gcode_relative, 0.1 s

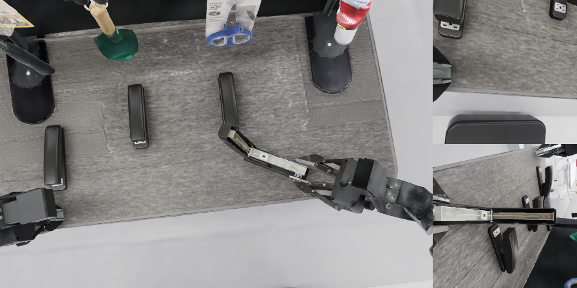R 393 -183 34, 42 77 -48, 88 -47 0, 29. L 372 275 20, 4 -40 -91, -100 -9 0, 11. Camera 291 -15 942, 19 -2 -98, -13 -99 0

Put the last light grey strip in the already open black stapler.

T1 G91 G1 X0.1 Y15.1 Z0.3 A0.0 B0.1 C0.9 S0.0
T2 G91 G1 X0.0 Y0.0 Z0.0 A0.0 B0.0 C0.0 S0.0
